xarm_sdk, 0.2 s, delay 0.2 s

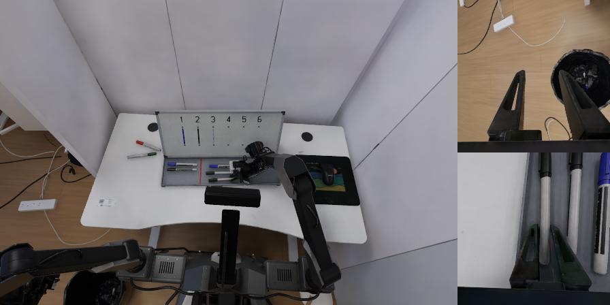R 370 3 24, -11 70 -70, 99 16 0, 13. L -55 653 38, 58 37 -73, -3 -88 -48, 37. Camera -109 5 1059, 51 2 -86, 8 -100 3
right.set_servo_cartesian([369.7, 3.2, 24.0, 179.8, -45.2, 99.5])
right.set_gripper_position(120)
left.set_servo_cartesian([-55.3, 653.1, 38.1, -146.8, -29.8, -19.9])
left.set_gripper_position(341)

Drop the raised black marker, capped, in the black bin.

right.set_servo_cartesian([369.3, 1.8, 43.9, 180.1, -45.3, 98.7])
right.set_gripper_position(0)
left.set_servo_cartesian([54.9, 630.9, 90.2, -140.3, -32.8, -41.0])
left.set_gripper_position(348)
